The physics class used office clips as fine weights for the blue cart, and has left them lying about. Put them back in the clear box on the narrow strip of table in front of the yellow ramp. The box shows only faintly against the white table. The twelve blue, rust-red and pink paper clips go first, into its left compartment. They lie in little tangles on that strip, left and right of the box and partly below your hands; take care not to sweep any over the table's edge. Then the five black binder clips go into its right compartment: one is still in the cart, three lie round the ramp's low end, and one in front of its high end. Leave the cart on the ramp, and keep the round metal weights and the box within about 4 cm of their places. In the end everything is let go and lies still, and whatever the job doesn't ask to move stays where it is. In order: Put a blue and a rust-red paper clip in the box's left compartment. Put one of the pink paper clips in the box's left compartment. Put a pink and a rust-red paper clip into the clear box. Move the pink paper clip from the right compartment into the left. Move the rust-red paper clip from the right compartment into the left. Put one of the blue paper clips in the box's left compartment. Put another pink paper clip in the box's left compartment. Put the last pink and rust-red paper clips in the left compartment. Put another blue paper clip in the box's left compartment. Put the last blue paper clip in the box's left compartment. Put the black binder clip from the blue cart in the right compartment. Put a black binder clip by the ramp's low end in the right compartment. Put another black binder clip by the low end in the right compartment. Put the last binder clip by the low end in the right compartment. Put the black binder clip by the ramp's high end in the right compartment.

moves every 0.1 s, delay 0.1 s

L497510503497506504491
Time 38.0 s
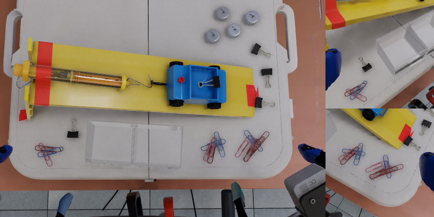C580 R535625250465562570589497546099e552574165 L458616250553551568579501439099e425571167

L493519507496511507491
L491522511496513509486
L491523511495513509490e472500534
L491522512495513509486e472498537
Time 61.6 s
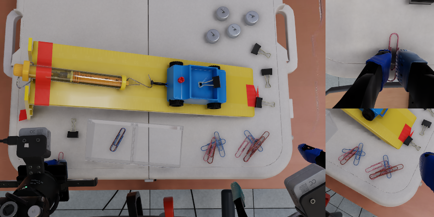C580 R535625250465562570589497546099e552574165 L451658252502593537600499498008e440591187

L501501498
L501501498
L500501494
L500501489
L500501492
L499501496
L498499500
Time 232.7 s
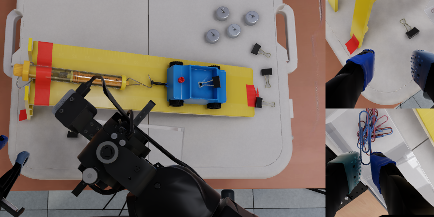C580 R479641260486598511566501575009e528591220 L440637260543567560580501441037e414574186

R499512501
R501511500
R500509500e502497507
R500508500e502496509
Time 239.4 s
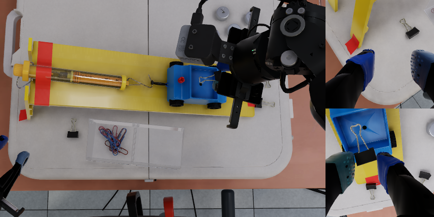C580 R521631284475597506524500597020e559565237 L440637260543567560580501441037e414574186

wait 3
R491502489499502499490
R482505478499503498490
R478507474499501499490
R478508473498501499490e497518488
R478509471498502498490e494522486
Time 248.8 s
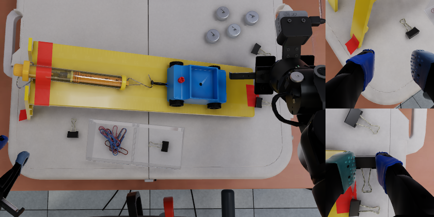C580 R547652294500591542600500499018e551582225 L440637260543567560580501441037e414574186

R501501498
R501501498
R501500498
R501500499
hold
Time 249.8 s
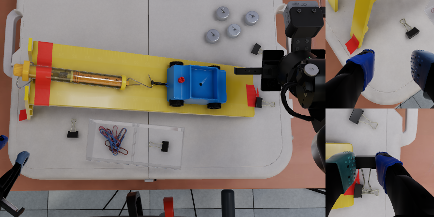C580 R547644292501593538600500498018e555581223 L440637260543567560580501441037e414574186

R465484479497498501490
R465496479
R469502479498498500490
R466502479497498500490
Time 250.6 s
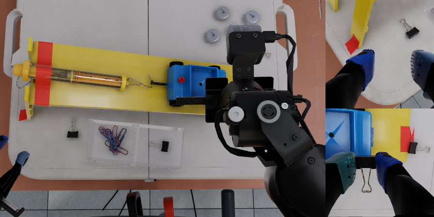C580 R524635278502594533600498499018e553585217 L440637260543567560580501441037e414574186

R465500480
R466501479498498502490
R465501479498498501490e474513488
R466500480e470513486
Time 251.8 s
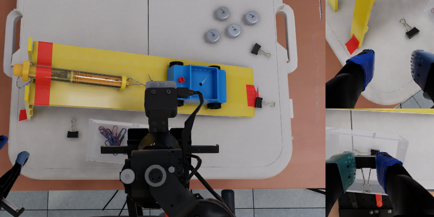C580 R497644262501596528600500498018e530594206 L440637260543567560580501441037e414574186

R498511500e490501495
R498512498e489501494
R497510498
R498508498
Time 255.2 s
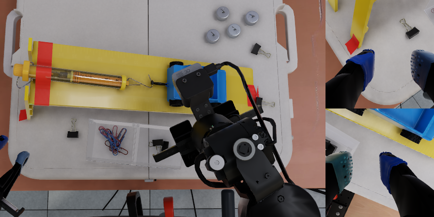C580 R512641267486596525592502540024e545591207 L440637260543567560580501441037e414574186

R536499514502484499500
R536499514502484499500
R536499513501484499500
R535498513501484499500
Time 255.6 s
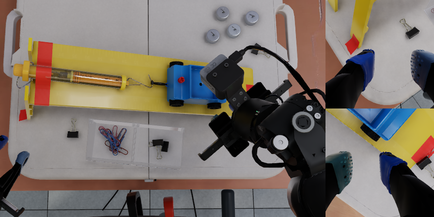C580 R525641271478595522576503565024e555586210 L440637260543567560580501441037e414574186

R535498513502484499500
R534499513502484499500
R531506511501483498518
R527510510501483498518e524456537
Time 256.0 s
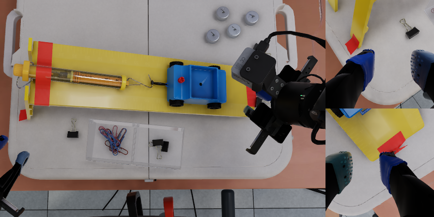C580 R536641275471594518558502582028e561580216 L440637260543567560580501441037e414574186

R524506507500490496510
R519509506501493496500
R511512504501494497500
R505514501500494498500
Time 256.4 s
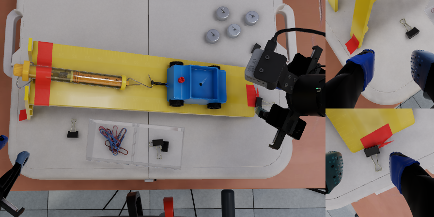C580 R542646277470594515545500589042e565571225 L440637260543567560580501441037e414574186

R502512502500495499500
R503509502500496499500
R502507501500497499500
R502507501500497499500
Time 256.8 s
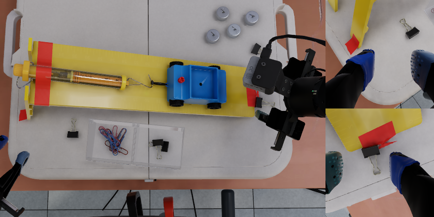C580 R543651277469594513540501592042e562570229 L440637260543567560580501441037e414574186

R501507501500497499500
R502507501501497499500
R502505502501497499500
R502502501
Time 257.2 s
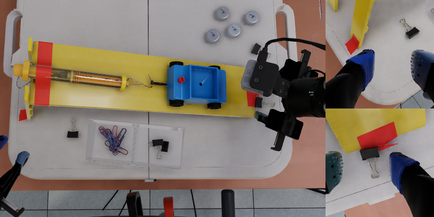C580 R543653277469594512536500593042e560570231 L440637260543567560580501441037e414574186

hold
hold
hold
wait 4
R501508500500500500488
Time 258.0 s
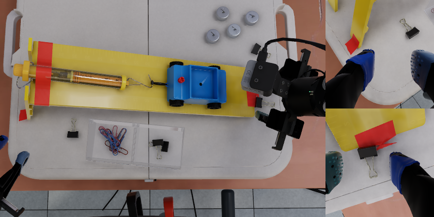C580 R543654278470595512535500594042e559571232 L440637260543567560580501441037e414574186

R501515499500500500488
R501515499499501500493
R500511497
R500506498499500500470
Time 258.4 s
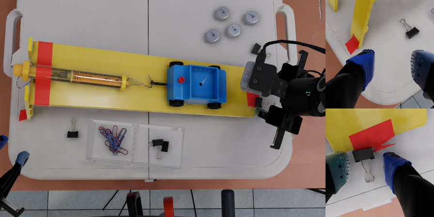C580 R544657278470594513535499594030e555573234 L440637260543567560580501441037e414574186

R500503498499500500470
R500502498499500500482
R500502498499500500482
R500502498499500500482
R500496498
R500489498
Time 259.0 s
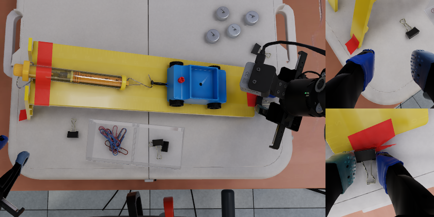C580 R544658278470594513535499594019e554573234 L440637260543567560580501441037e414574186

R500481500
R501477503
R501484503
R500492503
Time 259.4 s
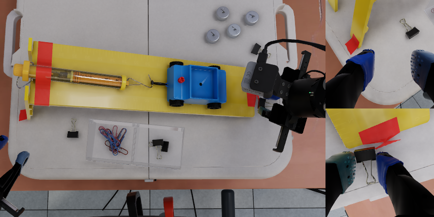C580 R544653277470595510535501594019e560570232 L440637260543567560580501441037e414574186

R500497502
R500498503
R501498503
R501498502
R500498502
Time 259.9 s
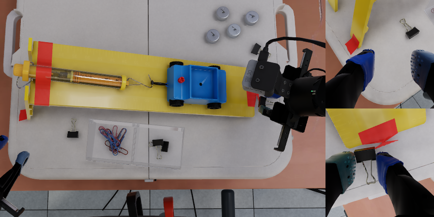C580 R543652277470595511535500594019e562568231 L440637260543567560580501441037e414574186

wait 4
R498479499
R495459497
R482464496501499500490
R471481491
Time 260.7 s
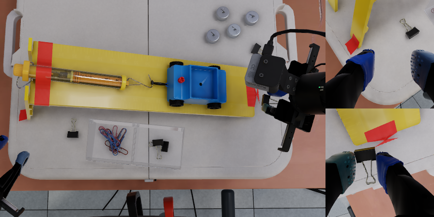C580 R542642276471595511536501593019e567565229 L440637260543567560580501441037e414574186

R465491487
R466497485499498500490e497514490
R467500485e494519490
R462502483499500501490
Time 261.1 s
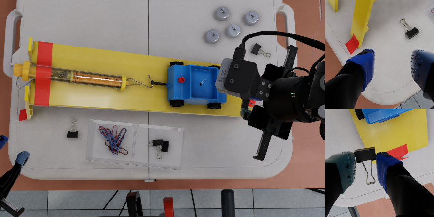C580 R531638273473596511536499593019e568565226 L440637260543567560580501441037e414574186

R461502481
R461501483
R463501484
R463501483499498500490e484520496
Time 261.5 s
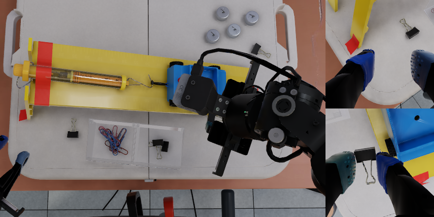C580 R519638269473596512537499593019e565570226 L440637260543567560580501441037e414574186

R463502482e481523495
R460501483
R465505484
R470508487499499500490
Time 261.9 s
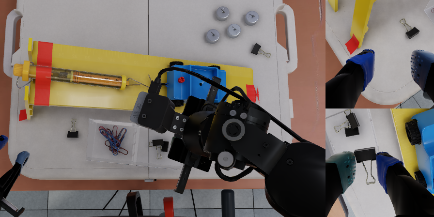C580 R504638263474596511536499593019e558577225 L440637260543567560580501441037e414574186

R475509487
R483508490e485513495
R492511494e489511492
R496513495
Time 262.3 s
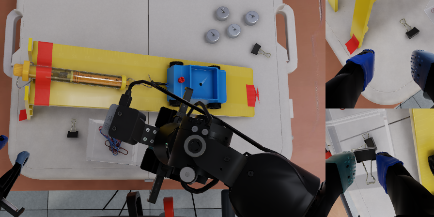C580 R496641260474596511535499594019e553581225 L440637260543567560580501441037e414574186

R498512496
R498510497
R498509498
R498509497
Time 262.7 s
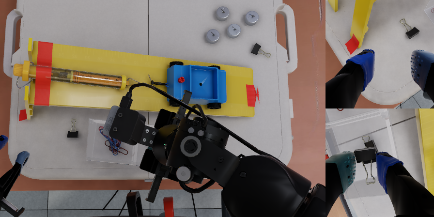C580 R496644260474596511536499593019e551583224 L440637260543567560580501441037e414574186

R498509497
R498509496
R498506497e495505495
R498503496e496505495
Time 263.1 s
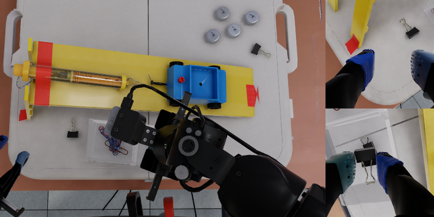C580 R495647260474596511535499593019e550583224 L440637260543567560580501441037e414574186

R498501497
R499501498
R498501498
R498501498
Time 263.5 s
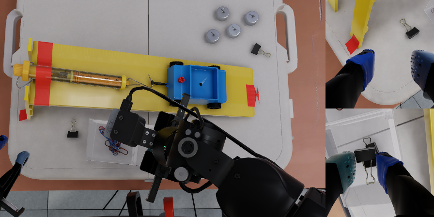C580 R495648260474596510535500594019e549584223 L440637260543567560580501441037e414574186

R499501498
hold
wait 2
R500500500500500499514
R500500500500500499507
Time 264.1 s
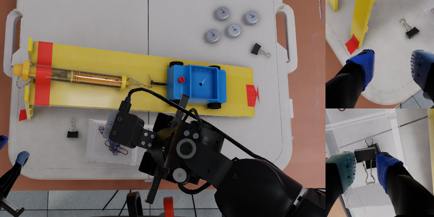C580 R495648259474596510535500594019e549584222 L440637260543567560580501441037e414574186

hold
hold
hold
hold
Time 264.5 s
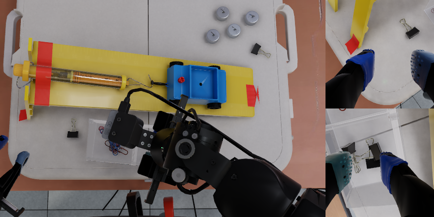C580 R495648259474596510535500594025e549584222 L440637260543567560580501441037e414574186

hold
R503479503501503501500
R505458505501506501500
R512465515504512503500
R519482523507516504500
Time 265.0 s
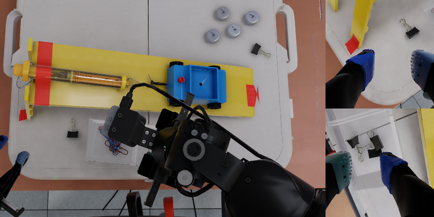C580 R496639260474596511541500591025e552583222 L440637260543567560580501441037e414574186

R528495524506519502500
R528499523505518503500
R518500514502511502500
R520501514502512501500
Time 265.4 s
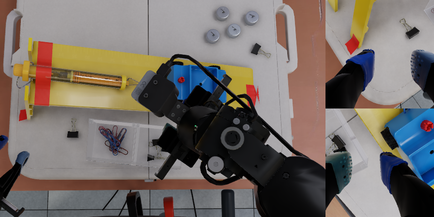C580 R505636269475593525561495579025e556582220 L440637260543567560580501441037e414574186

R524501520504516502500
R520501515503511501500
R520501514502511501500
R523500520503516503500
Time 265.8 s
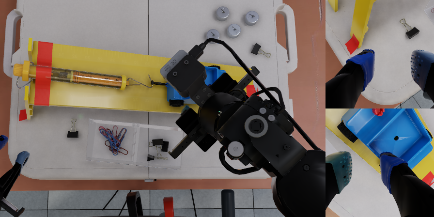C580 R512636276478592533573493568025e558581219 L440637260543567560580501441037e414574186

R520500515503512501500
R520501515503512501500e499503496
R524501520504516503500e497504497
R518501515503512502500
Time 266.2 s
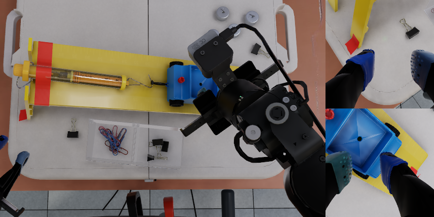C580 R521636283482589541585493553025e558581218 L440637260543567560580501441037e414574186

R517500514502511502500
R521500520504515503500
R518500516503511501500
R517499516503511502500
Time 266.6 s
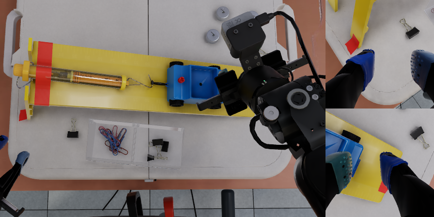C580 R528637288487588547592493538025e557582217 L440637260543567560580501441037e414574186

R521498523505516503500
R518498517503512502500
R516499516503511502500
R520500521505515503500
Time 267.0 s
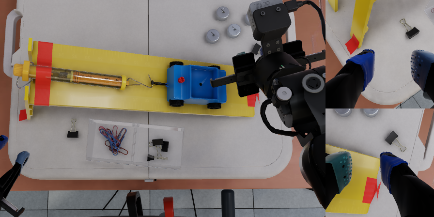C580 R536637295494586551597494521025e556582219 L440637260543567560580501441037e414574186

R521510520506519503500
R516518516505518503500
R507516507502511502500
R502513503501507502500
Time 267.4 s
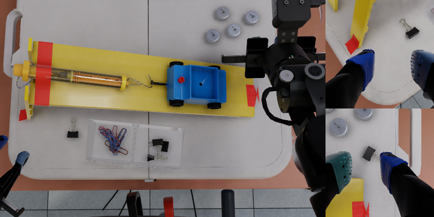C580 R543642302504582557600497497025e551584222 L440637260543567560580501441037e414574186

R500513503502507502500
R500515501502506501500
R500512501502505501500
R500509501501504501500
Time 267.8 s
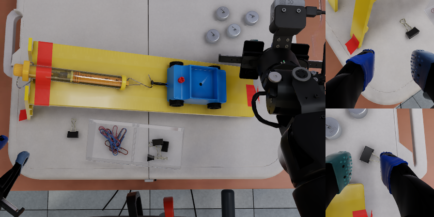C580 R543648302508580559599498489025e546585224 L440637260543567560580501441037e414574186

R500506501501504501500
R500506502501504501500
R500506502501503501500
R500506502501503501500
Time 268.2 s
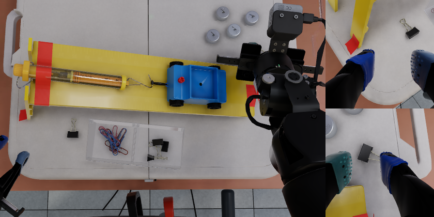C580 R544651302510580559599499484025e544585225 L440637260543567560580501441037e414574186

R500504502
hold
R500499502
R500498502
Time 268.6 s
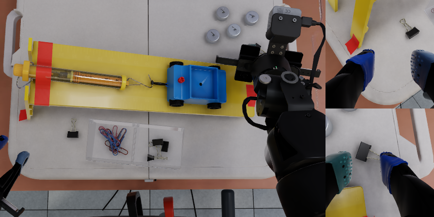C580 R544653302511580559598499482025e542585226 L440637260543567560580501441037e414574186

R500498502
R500498502
hold
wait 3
R499501503502507505475
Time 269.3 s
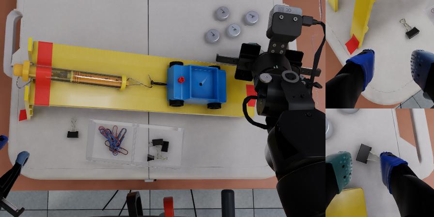C580 R544653302511580559598500482025e542585227 L440637260543567560580501441037e414574186

R499503506503513509475
R497504507503515511489
R497504507503515512500
R497504507503515512500
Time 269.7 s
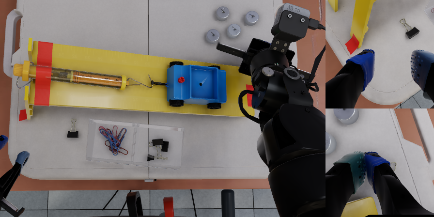C580 R543653305511578561594511468000e539585229 L440637260543567560580501441037e414574186

R497504507503515511500
R497504503501509507500
R497505498500502502500
R499505496
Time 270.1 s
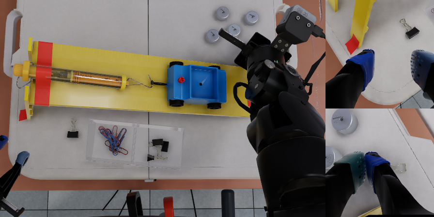C580 R543655307512577563584526452000e534581234 L440637260543567560580501441037e414574186

R499506495
R499506495
R499506495
R499505496
